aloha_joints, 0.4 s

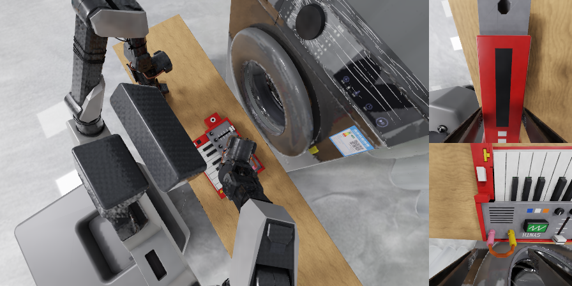R joints 49 109 -61 1 -35 -147, 335 -89 467, 48 1 -88, -2 100 0, 69. L joints 5 105 -24 -8 -18 -72, 190 304 380, -9 -26 -96, 98 -22 -3, 43. Camera 186 -105 1167, 13 19 -97, 83 -56 0
[0.080, 1.835, -0.417, -0.134, -0.307, -1.248, 0.49, 0.849, 1.907, -1.064, 0.023, -0.612, -2.561, 0.78]

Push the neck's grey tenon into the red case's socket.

[0.052, 1.800, -0.605, 0.121, -0.268, -0.979, 0.33, 0.849, 1.907, -1.064, 0.023, -0.612, -2.561, 0.78]
